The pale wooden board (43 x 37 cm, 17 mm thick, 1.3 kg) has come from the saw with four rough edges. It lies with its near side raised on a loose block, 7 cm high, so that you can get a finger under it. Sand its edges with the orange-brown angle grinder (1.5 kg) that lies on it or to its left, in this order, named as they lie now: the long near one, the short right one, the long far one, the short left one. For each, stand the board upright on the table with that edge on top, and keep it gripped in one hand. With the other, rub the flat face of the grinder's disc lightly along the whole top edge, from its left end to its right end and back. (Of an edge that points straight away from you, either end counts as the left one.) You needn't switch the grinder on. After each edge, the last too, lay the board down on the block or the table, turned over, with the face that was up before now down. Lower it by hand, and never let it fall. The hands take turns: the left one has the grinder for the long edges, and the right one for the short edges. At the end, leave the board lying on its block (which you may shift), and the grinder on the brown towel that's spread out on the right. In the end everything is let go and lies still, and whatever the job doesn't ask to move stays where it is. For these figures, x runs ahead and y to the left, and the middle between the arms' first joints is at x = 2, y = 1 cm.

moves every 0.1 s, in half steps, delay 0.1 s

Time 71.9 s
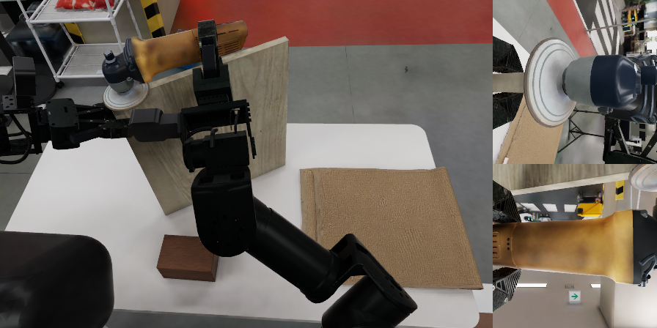C553 R476598396490494599498400493047e532648286 L441633379585535539542500409017e330615291

R478506493 L500506500
R478506493 L500506500
R480506492500498498490 L502506500
R480506494 L502506500
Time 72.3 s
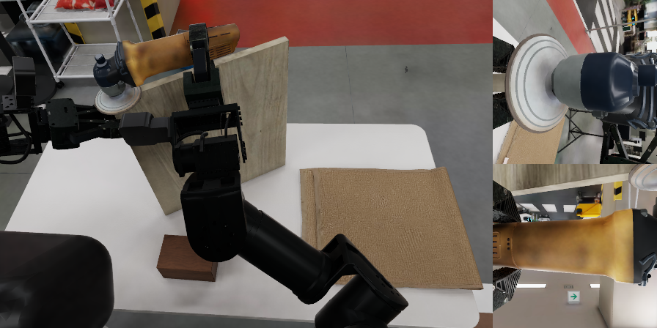C553 R473598395490493599498400493047e530649286 L441633379585535539542500409017e330615291

R480508494 L500506500
R483510496 L502506500
R489510498 L502506500
R492510500 L502506500
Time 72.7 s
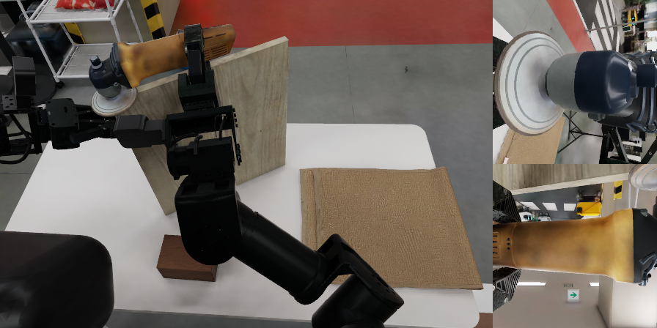C553 R472597394490493599498400493047e529649286 L441633379585535539542500409017e330615291

R492510500 L502506500
R492508500 L502506500
R492508500 L502506500
R492508500 L502506500
R492508500 L502506500
R494508499 L502506500
R494508499 L500506500
R496506499 L500506500
R517486494 L502506500
R539466491 L502506500
R541460491 L500506500
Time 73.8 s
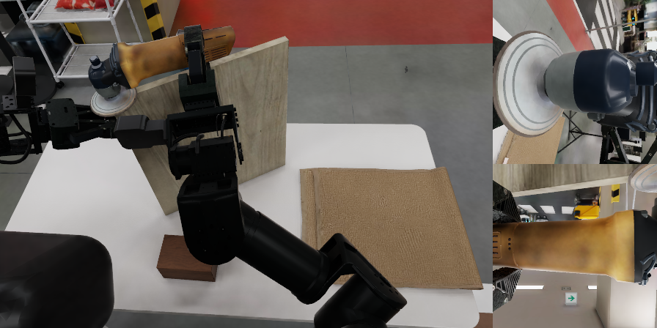C553 R472598393488496599497400496047e531649286 L441633379585535539542500409017e330615291

R555450481505498503490 L506494507492492500490
R561448470503490503490 L509482514483484498490
R554452475507496503490 L509482512489488498490
R518486473507488505490 L505476530488490494490
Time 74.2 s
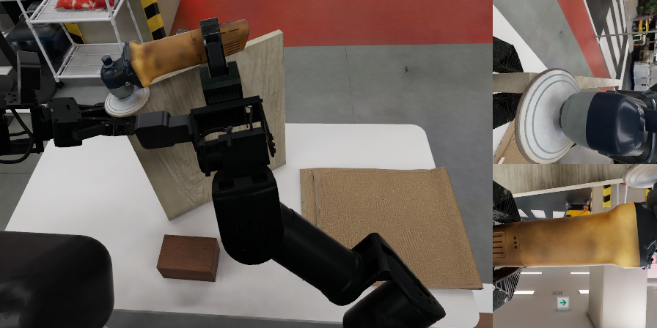C553 R479593390482498598498400497047e541645283 L441633381582539542548493413017e331615294

R484526465501474504490 L499474549479488490490
R493526471500482502490 L500476543484490491490
R508502482505492503490 L495480548486496493490
R507494486505492503490 L490482564484498491490
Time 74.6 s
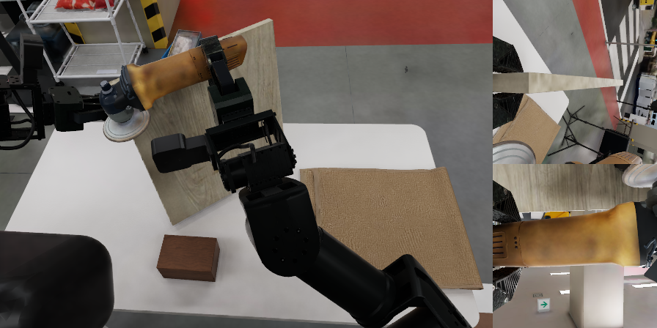C553 R476598384468498595500400498047e549644274 L440632388581542542554479418017e336615300

R500502484502490502490 L486484573481496490490
R508494490 L494484546490498494490
R508492492505498503490e506504482 L494486546490498494490
R501496487505492503490e509502477 L488488562484498493490
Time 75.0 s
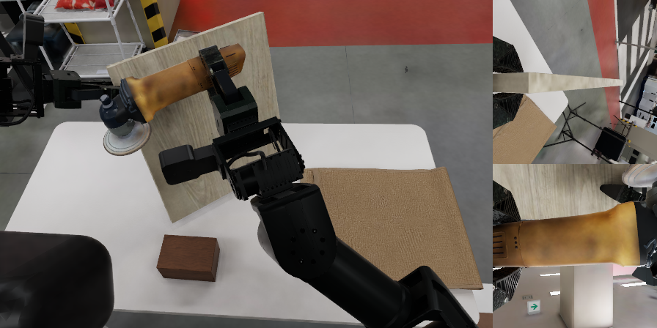C553 R474601381462498592500400498047e552644269 L437632399582544538554467423017e343613308

R498504484502490502490 L484490573482498492490
R506496492 L493488549490498494490
R502500489503492503490 L488492546486494493490
R493510479503484503490 L481500560479490490490
